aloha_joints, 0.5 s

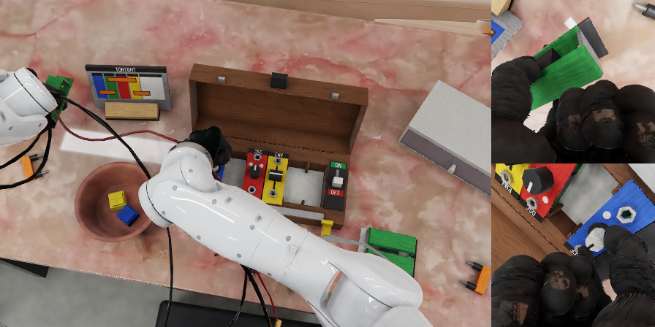R joints -52 -96 18 -71 -89 31 67, 433 98 71, -7 0 -100, -100 3 7, 25, tips 12 -126 198, 8 -166 197, 8 -122 129, 21 -120 123, 31 -118 111. L joints -12 -40 60 -83 -84 32 32, 513 443 103, 44 -38 -81, 19 92 -33, 34, tips -10 119 190, -11 169 193, -1 122 126, 9 123 120, 18 125 101. Camera 85 -24 957, 38 6 -93, 15 -99 0
[-0.209, -0.698, 1.048, -1.441, -1.471, 0.554, 0.552, 0.36, -0.010, 0.119, 0.190, -0.011, 0.169, 0.193, -0.001, 0.122, 0.126, 0.009, 0.123, 0.120, 0.018, 0.125, 0.101, -0.906, -1.669, 0.309, -1.242, -1.562, 0.548, 1.165, 0.27, 0.012, -0.126, 0.198, 0.008, -0.166, 0.197, 0.008, -0.122, 0.129, 0.021, -0.120, 0.123, 0.031, -0.118, 0.111]

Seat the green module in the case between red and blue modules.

[-0.362, -0.359, 1.149, -1.828, -0.839, 0.059, 0.515, 0.21, -0.010, 0.119, 0.190, -0.011, 0.169, 0.193, -0.001, 0.122, 0.126, 0.009, 0.123, 0.120, 0.018, 0.125, 0.100, -0.871, -1.628, 0.528, -1.358, -1.353, 0.514, 1.263, 0.30, 0.012, -0.126, 0.198, 0.008, -0.166, 0.197, 0.008, -0.122, 0.129, 0.021, -0.120, 0.123, 0.031, -0.118, 0.111]
